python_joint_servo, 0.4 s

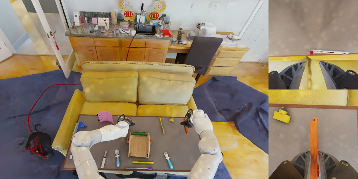R joints -1 -50 -38 -39 102 49 18, 579 -427 275, 25 2 -97, 7 -100 0, 12. L joints 9 -54 22 -87 62 -6 -39, 606 107 275, 66 -11 -74, 11 99 -5, 27. Camera -59 54 1451, 67 1 -74, 5 -100 3
right.servo_j([-0.013, -0.865, -0.671, -0.673, 1.781, 0.856, 0.317])
right.gripper.move(0.012)
left.servo_j([0.156, -0.946, 0.386, -1.516, 1.077, -0.110, -0.686])
left.gripper.move(0.027)

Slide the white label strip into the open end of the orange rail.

right.gripper.move(0.000)
left.servo_j([0.177, -0.989, 0.410, -1.453, 1.135, -0.098, -0.644])
left.gripper.move(0.028)
